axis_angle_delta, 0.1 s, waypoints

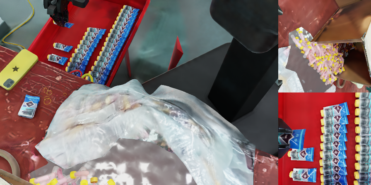R 280 -577 -64, 2 0 -100, 83 56 2, 19. L 259 424 255, 75 -32 -57, -39 -92 1, 105. Camera 528 246 802, -30 -39 -87, -79 61 0

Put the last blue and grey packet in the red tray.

right position: -0.9 -1.4 -6.5; rotation: -0.20 0.28 0.94 3.8; gripper: 0.7
